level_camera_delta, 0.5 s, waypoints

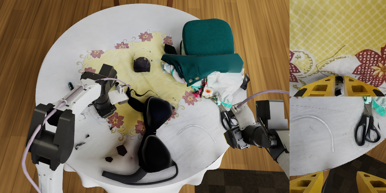R 308 751 239, -16 92 37, 92 0 39, 38. L -151 892 373, 0 100 0, 54 0 -84, 8. Camera 904, 1 90 45, 100 -1 0

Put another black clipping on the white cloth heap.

R500500500500500500501 L499475501499500500493
